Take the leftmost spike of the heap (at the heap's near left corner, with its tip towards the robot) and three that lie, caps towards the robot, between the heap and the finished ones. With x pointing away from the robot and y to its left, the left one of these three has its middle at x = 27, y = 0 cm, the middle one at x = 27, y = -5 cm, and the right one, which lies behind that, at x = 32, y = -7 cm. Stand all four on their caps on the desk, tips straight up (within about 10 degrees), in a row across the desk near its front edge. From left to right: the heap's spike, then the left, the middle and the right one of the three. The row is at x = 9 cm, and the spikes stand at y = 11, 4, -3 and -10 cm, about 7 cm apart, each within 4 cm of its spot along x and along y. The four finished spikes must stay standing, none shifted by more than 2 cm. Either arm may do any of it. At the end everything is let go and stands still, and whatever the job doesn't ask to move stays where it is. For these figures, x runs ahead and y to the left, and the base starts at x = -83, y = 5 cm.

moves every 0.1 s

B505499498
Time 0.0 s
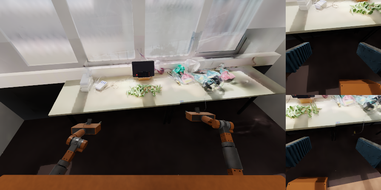C545 R599686387500567574600502499088e603650254 L409699370501566575600499500088e402653236 E500545

L499502498 B510498495
L499502498 B514496493
L499502499 B517495493
B518495492
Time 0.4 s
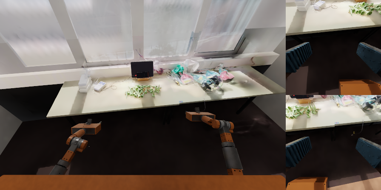C544 R596685389500567574600502498088e600649257 L405697374501566575600499500088e398652239 E500545

B518495491
B519495491
B519495491
B519494491
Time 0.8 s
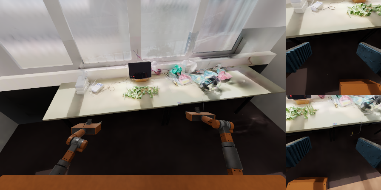C544 R598684392501567574600502498088e600648259 L407696378502566575600499499088e399651243 E500545

B519494492
B518494492
B518495492
B518495491
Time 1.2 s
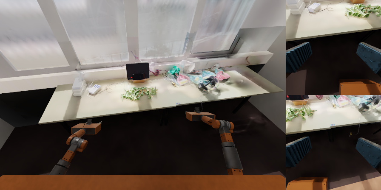C545 R598686392500567574600502499088e603650259 L408698375501566575600499500088e401652241 E500545

B518495491
B519495491
B519495491
B519495492
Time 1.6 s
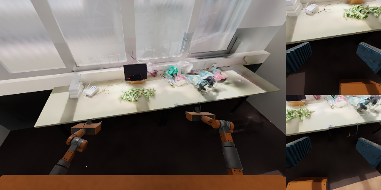C545 R597688389500567574600502499088e600652257 L406701374501566575600499500088e399655239 E500545

B519494492
B518494492
B518494491
B518495491
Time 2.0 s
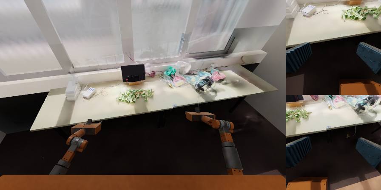C545 R599686390500567574600502499088e603650258 L408699374501566575600499500088e401653240 E500545

B518495491
B519495491
B519495492
B519495492
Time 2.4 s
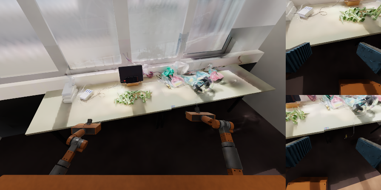C545 R597686389500567574600502498088e600650256 L407698374502566575600499499088e399653240 E500545

B519495492
B518494492
B518494491
B518494491
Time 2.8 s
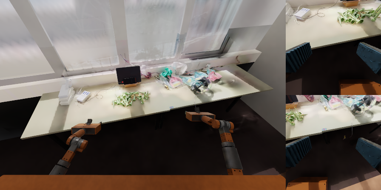C545 R595687388502567574600502496088e596652256 L405700377503566575600499497088e395654242 E500545

B518495491
B519495491
B519495492
B519495492
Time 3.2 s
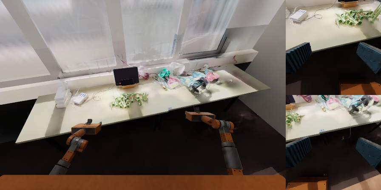C545 R597688388500567574600502499088e601652256 L406700372501566575600499500088e399655238 E500545

B519495491
B518495491
B518495491
B518495491
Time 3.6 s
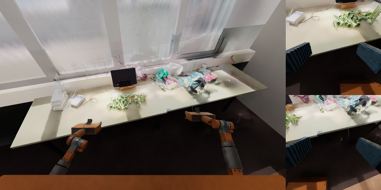C545 R592688387501567574600502497088e594652255 L401700374502566575600499498088e392655240 E500545

B519495492
B519495492
B519494491
B519494491
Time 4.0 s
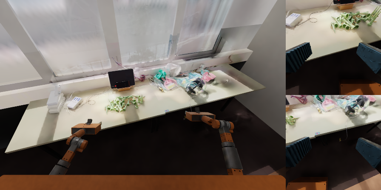C545 R597687385499567574600502500088e603651253 L407699368500566575600499501088e401653233 E500545

B518494492
B518495492
B518495491
B519495491
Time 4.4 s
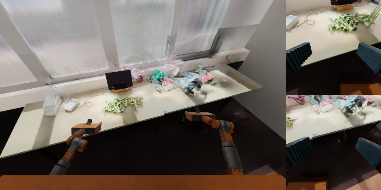C545 R597692392500567574600502498088e600656260 L407704378502566575600499499088e399659243 E500545

B519495491
B519495492
B519495492
B518495492
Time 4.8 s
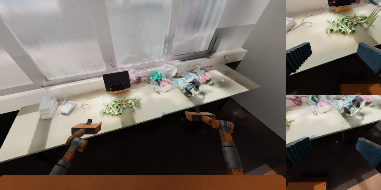C545 R598686391500567574600502499088e602650258 L407698374501566575600499500088e401653240 E500545

B518495492
B518495491
B519495491
B519495491
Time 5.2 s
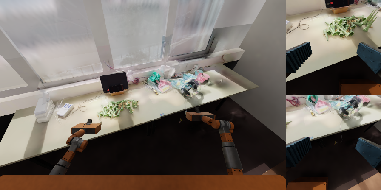C545 R600688389499567574600502499088e605652257 L410700372501566575600499500088e404655238 E500545

B519495491
B519495492
B519495492
B518495492
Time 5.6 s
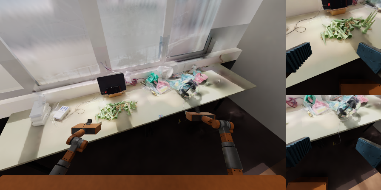C544 R595685389500567574600502498088e598650256 L405698375502566575600499499088e397652240 E500545

B518495491
B518495491
B519495491
B519495491
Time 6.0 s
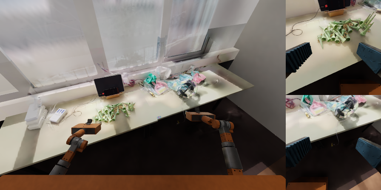C545 R598687387500567574600502498088e601652254 L407700372502566575600499499088e399654238 E500545

B519495491
B519495492
B518495492
B518495492
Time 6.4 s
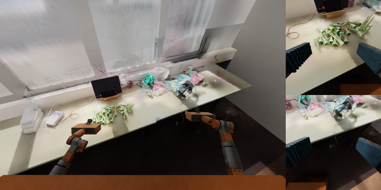C545 R596688387501567574600502497088e598652254 L405700374502566575600499498088e396655239 E500545

B518495492
B519495491
B519495491
B519495491
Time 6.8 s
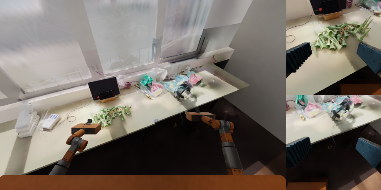C545 R597687390500567574600502499088e601651257 L406700374501566575600499500088e399654240 E500545

B519495491
B519495492
B519495492
B519495491
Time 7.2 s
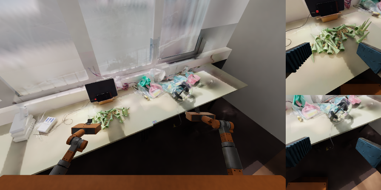C544 R598684388500567574600502499088e602648255 L407696372501566575600499500088e400651238 E500545

B518495491
B518495491
B518495492
B519495492
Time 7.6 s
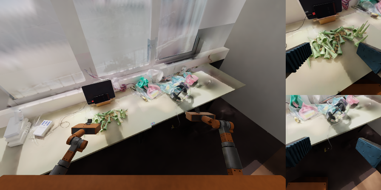C545 R598689389500567574600502498088e601653256 L407701375502566575600499499088e399656240 E500545

B519495492
B519495491
B519495491
B519495491
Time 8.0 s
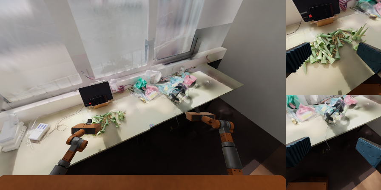C545 R594683391500567574600502498088e598648258 L404696376502566575600499499088e396650242 E500545

B519495491
B518495492
B518495492
B518495492
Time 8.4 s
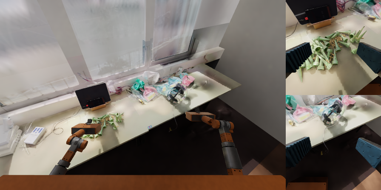C545 R595686389500567574600502499088e599650257 L405699373501566575600499500088e398653238 E500545

B519495491
B519495491
B519495491
B519495491
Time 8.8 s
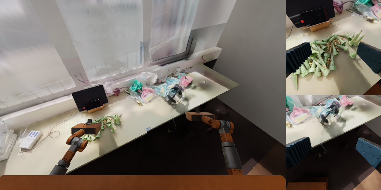C545 R594689393499567574600502499088e599653260 L403701376501566575600499500088e397655241 E500545

B519495492
B519495492
B519495491
B518495491
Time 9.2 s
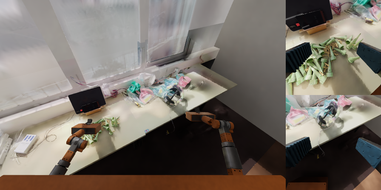C546 R597690386500567574600502498088e601654254 L407702372502566575600499499088e399657237 E500545

B518495491
B518495492
B519495492
B519495491
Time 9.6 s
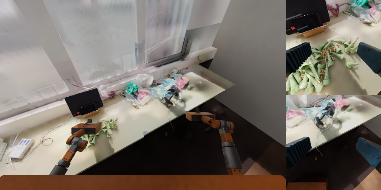C545 R596687389500567574600502498088e599651256 L405699373501566575600499500088e398654239 E500545

B519495492
B519495491
B519496491
B519496492
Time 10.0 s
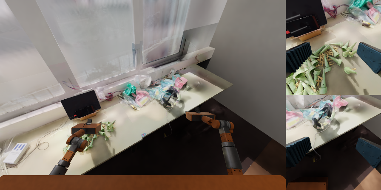C544 R598685390500567574600502499088e602649258 L407697374501566575600499500088e401652239 E500545

B519496491
B518495492
B518495492
B518495491
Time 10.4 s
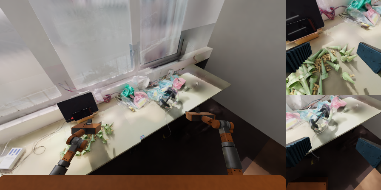C544 R597686392500567574600502498088e601650259 L407698377501566575600499499088e399653242 E500545

B519495491
B519495491
B519495491
B519495492
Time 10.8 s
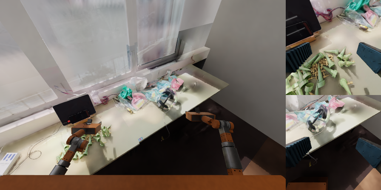C545 R596689389500567574600502499088e600653257 L406701374501566575600499500088e399656239 E500545

B519495492
B519495492
B518496491
B518496491
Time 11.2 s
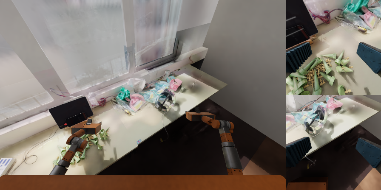C545 R596688389500567574600502498088e600652256 L406700374501566575600499499088e398655239 E500545

B518496491
B519495491
B514496494
B509497496
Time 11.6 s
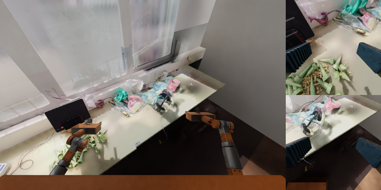C545 R598687386502567574600502496088e599651253 L407699374503566575600499497088e397654240 E500545

hold
hold
hold
hold
hold
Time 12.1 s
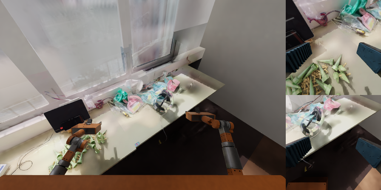C545 R595687387500567574600502498088e598652254 L404700372502566575600499499088e396654237 E500545

L496500496500499500460
L492499491501498500460
L485499481502496500460
L479499473502494500467
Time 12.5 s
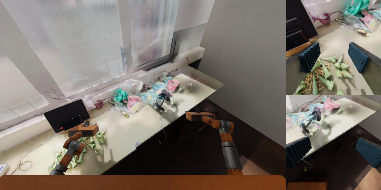C545 R595687387500567574600502498088e598652254 L399699367498564577600498504048e397654230 E500545

L472499464502492500480
L466499457503491500492
L463498453504490501500
L462499451503490501500
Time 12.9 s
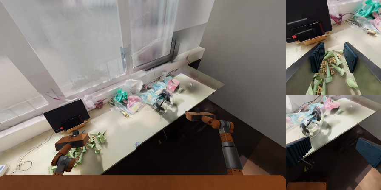C545 R595687387500567574600502498088e598652254 L384697349487560579598498518035e402652212 E500545

L463500451503490500500
L462499451503490501500
L461499450503489501500
L462498452503489501500
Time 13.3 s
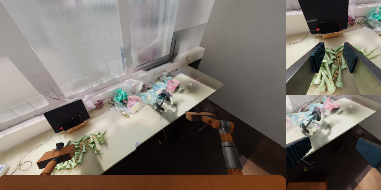C545 R595687387500567574600502498088e598652254 L367696329474555579594498533035e409646195 E500545

L462499451503490502500
L462498451503490502500
L462499452502489502500
L464498454503490502500
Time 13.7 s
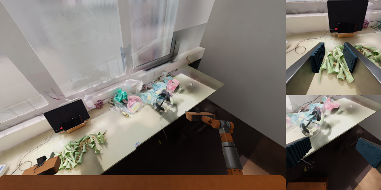C545 R595687387500567574600502498088e598652254 L350694309460549577588499547035e417640185 E500545

L470498461503492501500
L474499468501493501500
L483499479501495501500
L490499487501497501500
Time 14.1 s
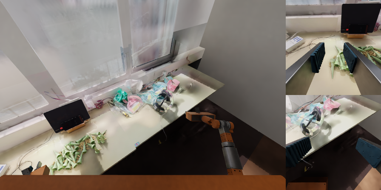C545 R595687387500567574600502498088e598652254 L341693297452546575584499554035e422637181 E500545

L496500494
L499501499
hold
hold
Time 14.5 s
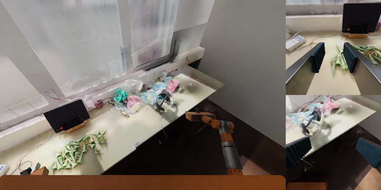C545 R595687387500567574600502498088e598652254 L340693296451546574583499555035e423637181 E500545

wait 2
R500507500e500507500 L500507500e498507499
R500514500e500514500 L500514500e498514499
R500518500e500518500 L500518500e499517499
R500518500e500518500 L500518500e500518500
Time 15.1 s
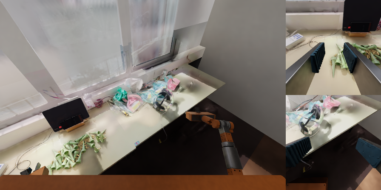C545 R598686390500567574600502499088e603650257 L344692297450546573582499557035e428635183 E500545

R500518500e500518500 L500518500e500518500
R500518500e500518500 L500518500e500518500
R500518500e500518500 L500518500e500517500
R500518500e500517500 L500518500e500517500
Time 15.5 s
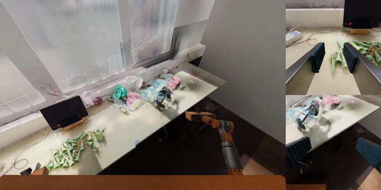C545 R595687387501567574600502497088e597652254 L339694299452547574584499555035e420637183 E500545

R500518500e500518500 L500517500e500518500
R500518500e500518500 L500517500e500518500
R500518500e500518500 L500518500e500518500
R500518500e500518500 L500518500e500518500
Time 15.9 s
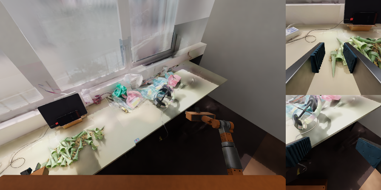C544 R597687392500567574600502499088e602652259 L344694299451547573583499556035e427636185 E500545

R500518500e500518500 L500518500e500518500
R500517500e500518500 L500518500e500518500
R500518500e500517500 L500518500e500518500
R500518500e500517500 L500518500e500517500
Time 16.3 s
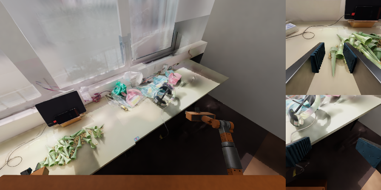C544 R594686393501567574600502498088e597650260 L339692303452547574583499555035e421634187 E500545

R500512500e500512500 L500512500e500512500
R500506500e500506500 L500506500e500506500
R500503499e500504500 L500503500e500504499
R500503500e500505500 L500503500e500505499
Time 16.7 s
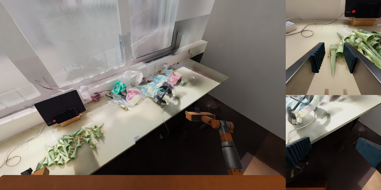C544 R594686393501567574600502498088e597649260 L339693302452547574583499555035e421634187 E500545

R500503500e500506501 L500503500e500505499
R500503500e500504500 L500503500e500504500
R500503500e500503500 L500503500e500503500
R500503500e500504500 L500503500e500504500
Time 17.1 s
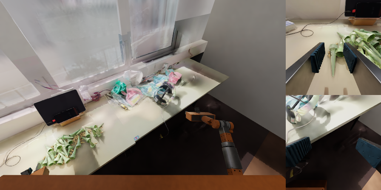C545 R599686388499567574600501499088e604651256 L345693294451547573583499556035e429635180 E500545

R500503500e501505500 L500503500e500505499
R500504500e501506500 L500503500e500506499
R500504500e500505500 L500504500e500505500
R500503500e500504500 L500503501e500504500
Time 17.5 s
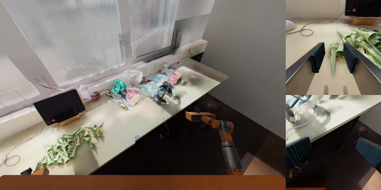C545 R599686388499567574600501499088e604650256 L345693294451547573583499556035e429635180 E500545

R500503500e500505500 L500503500e500504499
R500503500e500506500 L500503500e500505499
R500504500e500504500 L500503500e500504500
R500503499e500504500 L500503500e500503500
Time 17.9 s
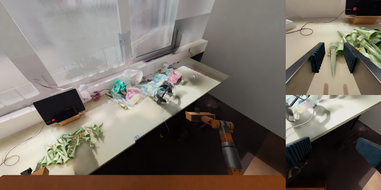C545 R597686389499567574600501500088e602649256 L344692294450547573582499557035e428634180 E500545

R500503500e500504500 L500503500e500504500
R500503500e500504500 L500502500e500504499
Re500504500 Le500504499
Re501504500 Le500504499
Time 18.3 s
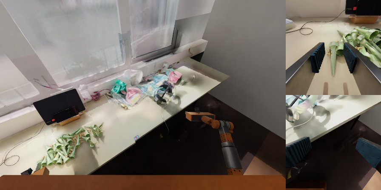C545 R597686389499567574600501500088e602649256 L344693293450547573582499557035e428634180 E500545

Re501504501 Le500504499
Re500504501 Le500504499
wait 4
L500505500
L500510500501501501500
L499518500503501501500
L498524500503500501500
